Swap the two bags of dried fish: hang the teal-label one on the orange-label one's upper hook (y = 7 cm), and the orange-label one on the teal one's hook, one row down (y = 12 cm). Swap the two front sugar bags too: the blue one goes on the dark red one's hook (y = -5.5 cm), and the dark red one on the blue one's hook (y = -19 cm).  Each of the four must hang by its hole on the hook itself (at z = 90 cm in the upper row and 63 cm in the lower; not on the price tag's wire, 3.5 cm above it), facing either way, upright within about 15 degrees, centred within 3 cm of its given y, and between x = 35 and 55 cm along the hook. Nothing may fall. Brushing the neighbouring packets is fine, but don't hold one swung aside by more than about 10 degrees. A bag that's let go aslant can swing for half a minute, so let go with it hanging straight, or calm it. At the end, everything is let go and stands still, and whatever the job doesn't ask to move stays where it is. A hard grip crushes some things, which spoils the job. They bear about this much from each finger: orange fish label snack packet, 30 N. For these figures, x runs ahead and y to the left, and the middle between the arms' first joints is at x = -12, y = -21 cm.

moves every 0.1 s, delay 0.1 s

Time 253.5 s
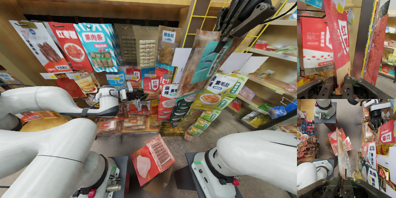C544 R551516322483599498490500600004e595505229 L506606376595511531532488406015e364562287

hold
L500500500498500500490
L499499502
L499499506
L498499509
L498500512
L498501515
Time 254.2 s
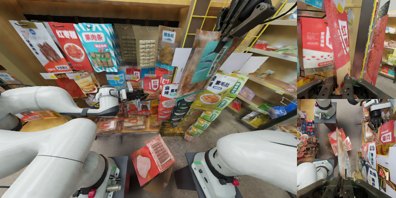C544 R551516322483599498490500600004e595505229 L506606376594511531532488406015e364562287

L498503516
L499504516
L499504513497501500490
L499504509497502500490
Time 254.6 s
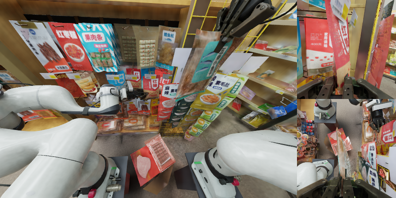C544 R551516322483599498490500600004e595505229 L506606379594511532533489406015e365562289

L499503506497502499490
L498503504497502500490
L497504504497501500490
L497504503497501501490
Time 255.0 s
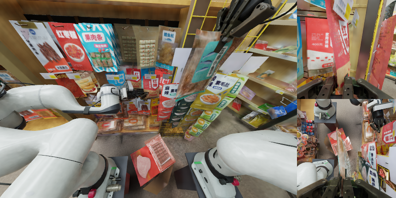C544 R551516322483599498490500600004e595505229 L506606380594510531532488406015e365562290

L498504503
L499504501
L500503500
L500503499
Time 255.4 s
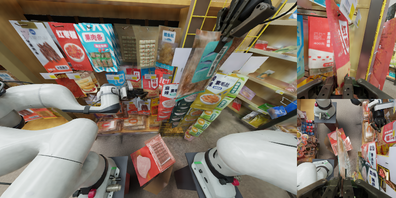C544 R551516322483599498490500600004e595505229 L505606381595511531532485406015e365560290

hold
hold
hold
hold
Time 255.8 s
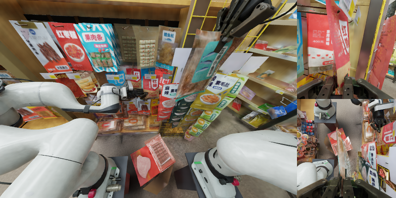C544 R551516322483599498490500600004e595505229 L505607381595512530532486406015e366558290

hold
L499500501
L497502503500499498490
L497503506501499498490
L497504509
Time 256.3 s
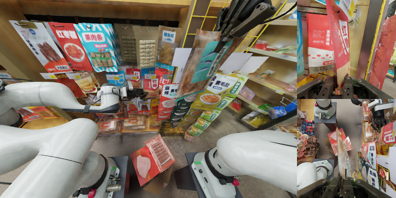C544 R551516322483599498490500600004e595505229 L505607381595512530532486406015e366558291

L497504514504499499490
L498503518506499500490
L500501523511500500490
L500500527514500500490
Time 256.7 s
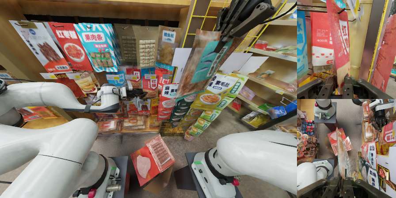C544 R551516322483599498490500600004e595505229 L504609385594513531532490406015e367559292

L501500523513500500490
L501500517511499499490
L502499510507499497490
L501499506505499497490
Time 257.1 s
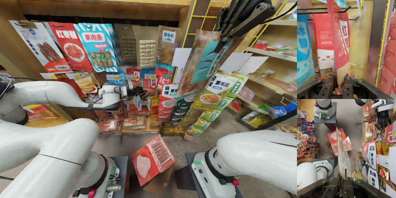C544 R551516322483599498490500600004e595505229 L504609390594513531531499405015e367559294

L501499504504499497490
L501499504504499497490
L501499503504499497490
L501498503504499497490
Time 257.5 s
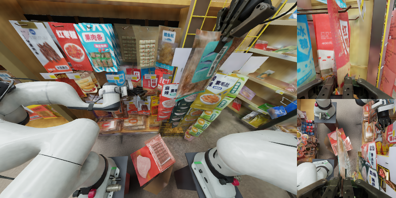C544 R551516322483599498490500600004e595505229 L503609390594512531531500405015e367561295

L501498503503499497490
L501498502502499497490
L501498501
hold
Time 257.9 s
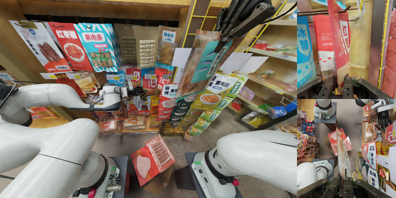C544 R551516322483599498490500600004e595505229 L504609391594508532532502405015e367564295

hold
hold
hold
hold
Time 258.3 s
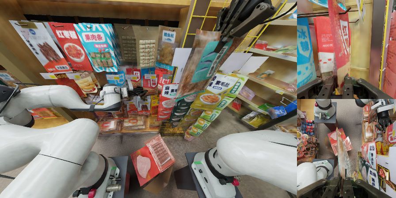C544 R551516322483599498490500600004e595505229 L504609391594507532532501405015e367566295

hold
hold
hold
hold
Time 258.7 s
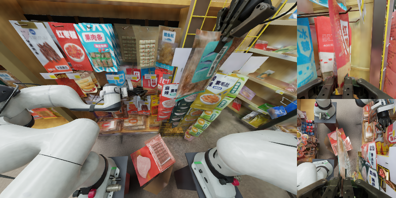C544 R551516322483599498490500600004e595505229 L504609392594507533533502405015e367566295

L500501498
L500501498499500501526
L500502498499500501526
L500501498499500501526
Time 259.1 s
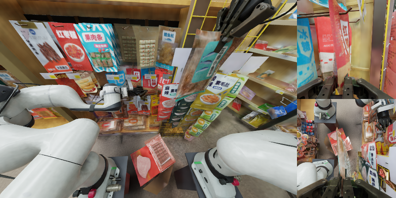C544 R551516322483599498490500600004e595505229 L504608392594508533533502406024e367566295

L500501497499501501516
L499504497
L498507497
L498508498
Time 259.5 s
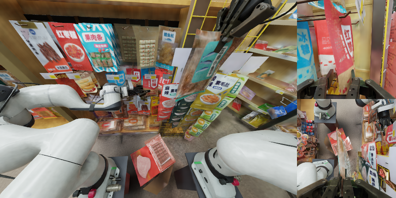C544 R551516322483599498490500600004e595505229 L504607392594507532532503405041e367565295

L498507498
L499505499
L499503499
hold
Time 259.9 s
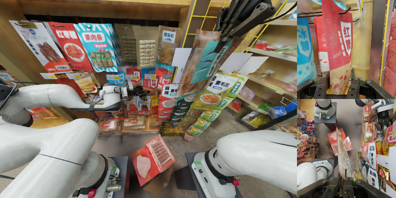C544 R551516322483599498490500600004e595505229 L504609391594509532532502405041e367564295

hold
L489499496500498499500
L478499492500496499500
L469499487500494499500
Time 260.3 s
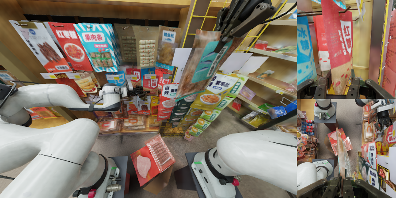C544 R551516322483599498490500600004e595505229 L502609391594509533533501406041e366563292

L463498482501493499500
L462498480501493500500
L463498480502494500500
L457498480502492500530
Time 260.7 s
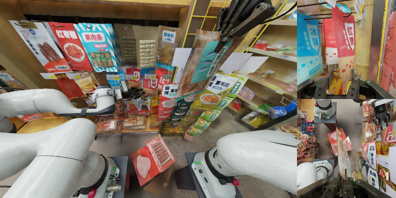C544 R551516322483599498490500600004e595505229 L491609386591509539540499408041e362563279

L451499481502490500530
L444500481503489501529
L441500481503488500517
L440500481503488500505
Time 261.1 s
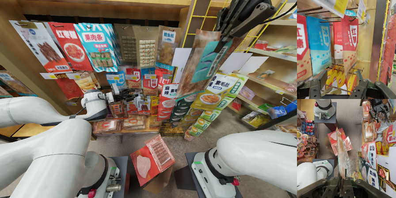C544 R551516322483599498490500600004e595505229 L475609381587508549549498413071e361560261

L440501481503488501500
L441501484503489501500
L442502487503490502500
L443503496503493502500
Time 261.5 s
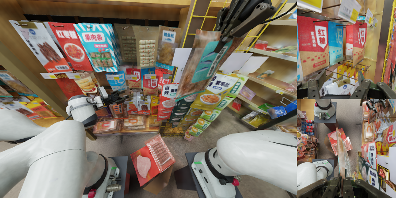C544 R551516322483599498490500600004e595505229 L456609377580506560560496420071e364555242

L443504503503496503500
L444506513503498504500
L441506521502500504500e502488507
L440506526501501503500
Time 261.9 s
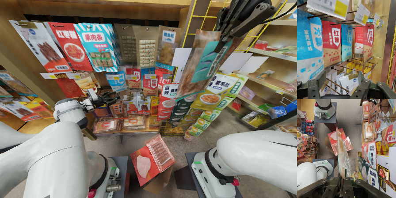C544 R551516322483599498490500600004e595505229 L439610377576506564565498424071e368549234

L440505529
L448506533
L457507537501502503500
L477507541500502503500
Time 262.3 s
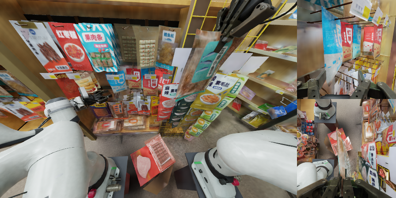C544 R551516322483599498490500600004e595505229 L422611383576506565565498424071e368547238

L494506544500502502500
L504505539e485520535
L506504534e487522528
L501503525
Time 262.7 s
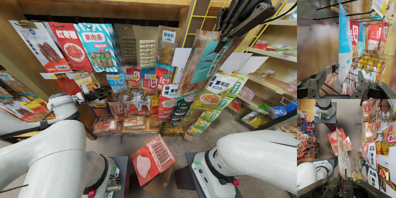C544 R551516322483599498490500600004e595505229 L423613392578509562563498422071e366547247

L497501518503498500500
L494500513504498499500
L494499512504498499500
L495498512504498499500
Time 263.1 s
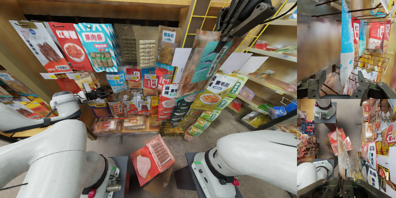C544 R551516322483599498490500600004e595505229 L423614393578510562562498422071e365547250

L495497512504498499500
L497497511504498499500
L499497509503499498500
L502497506502499498500
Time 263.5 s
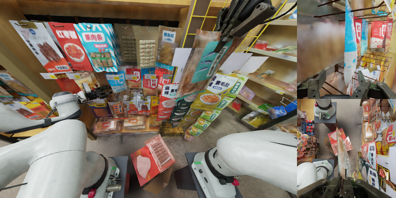C544 R551516322483599498490500600004e595505229 L421614395577509563563500423071e364550249

L503498504
L503499501
L502500499
hold
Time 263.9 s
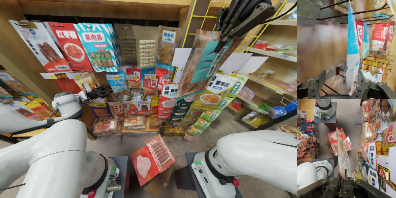C544 R551516322483599498490500600004e595505229 L422613397577506564564500423071e363554249

L500501498
L500501498
L500501498
L500501498
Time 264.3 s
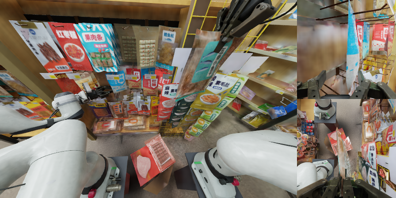C544 R551516322483599498490500600004e595505229 L422613397577506564564500423071e363554249

L500501498
L500501498
L500501498
hold
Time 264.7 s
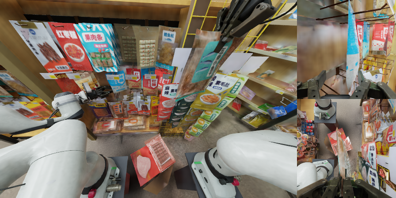C544 R551516322483599498490500600004e595505229 L422613397577507564564500423071e363553249

hold
hold
L502500499
L502500499
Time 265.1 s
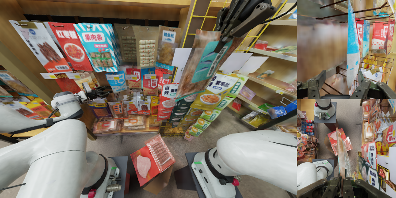C544 R551516322483599498490500600004e595505229 L421613397577508564564501423071e363552250

L502499499
hold
hold
hold
